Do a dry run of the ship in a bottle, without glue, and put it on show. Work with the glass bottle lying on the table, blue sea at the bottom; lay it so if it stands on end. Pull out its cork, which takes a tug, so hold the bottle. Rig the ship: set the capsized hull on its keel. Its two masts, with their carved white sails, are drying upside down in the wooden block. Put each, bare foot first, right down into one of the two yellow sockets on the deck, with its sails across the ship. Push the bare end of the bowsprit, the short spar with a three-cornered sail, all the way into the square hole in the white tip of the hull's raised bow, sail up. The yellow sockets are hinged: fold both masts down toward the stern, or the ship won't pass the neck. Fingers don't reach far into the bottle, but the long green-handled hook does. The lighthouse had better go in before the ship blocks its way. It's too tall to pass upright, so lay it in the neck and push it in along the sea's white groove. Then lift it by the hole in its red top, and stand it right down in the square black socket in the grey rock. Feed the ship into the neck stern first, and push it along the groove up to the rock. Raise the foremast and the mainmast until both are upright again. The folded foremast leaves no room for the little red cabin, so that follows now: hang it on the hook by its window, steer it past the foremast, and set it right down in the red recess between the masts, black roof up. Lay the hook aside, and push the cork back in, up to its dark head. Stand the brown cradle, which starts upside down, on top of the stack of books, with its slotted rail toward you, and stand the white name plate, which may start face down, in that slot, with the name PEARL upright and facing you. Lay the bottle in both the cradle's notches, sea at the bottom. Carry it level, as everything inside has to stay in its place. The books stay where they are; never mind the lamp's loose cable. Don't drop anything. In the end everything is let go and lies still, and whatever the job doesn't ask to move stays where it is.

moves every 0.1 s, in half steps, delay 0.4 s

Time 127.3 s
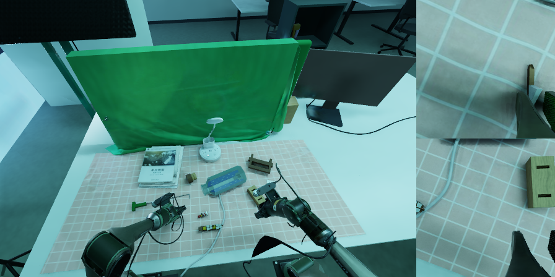C549 R554692316481590539590501543028 L453727321484595526585500553017

L498504500500502502495
hold
hold
hold
hold
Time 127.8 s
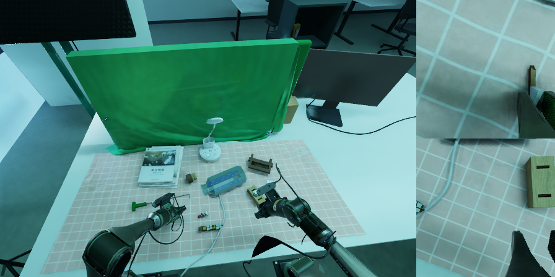C549 R554692316481590539590501543028 L452728321483595525585501552014

L500500500500498500495
L500500500500498500495
L500500500500500500495
L500500500500500500495
hold
hold
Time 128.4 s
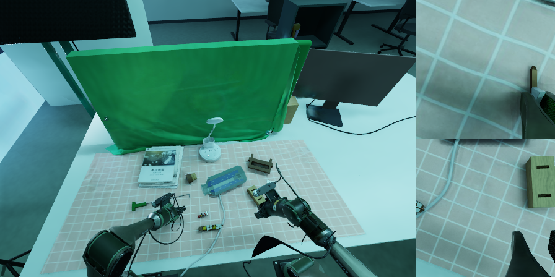C549 R554692316481590539590501543028 L452728321483595526585501552007

hold
L500500500500500500506
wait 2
L502474500498502500500
L504448498498506500500
L510446497496520504500
L517456493493530507500
L521474490489540509500
L521484490489544509500
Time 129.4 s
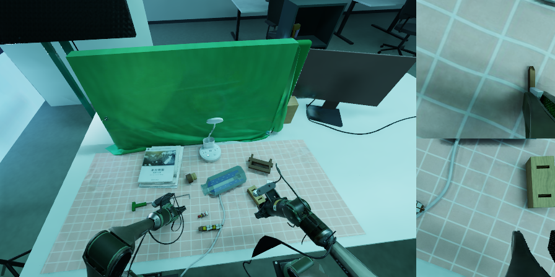C549 R554692316481590539590501543028 L452727321483595525586502551004

L523488490489546507500
L525488490489546507500
L525488490489546505500
L525490490489546505500
L525492488488546505500
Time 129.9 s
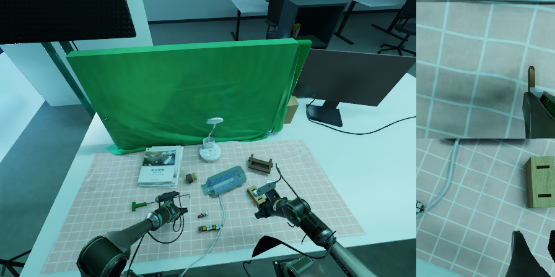C549 R554692316481590539590501543028 L454722320483596523595510530004

L525492488488548505500
L525492486488548505500
L525494486488548505500
L525494486489546505500
L527494486489546505500
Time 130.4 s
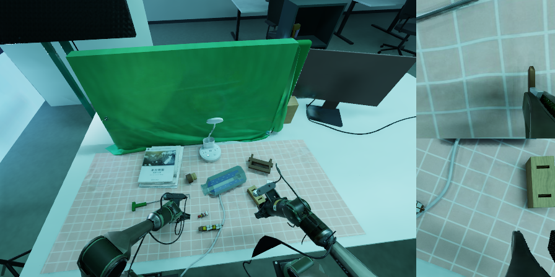C549 R554692316481590539590501543028 L458722317486597520599515498004

L528496484488548505500
L526496484488548503500
L526496482488548503500
L526494482488548503500
L528494482488548503500
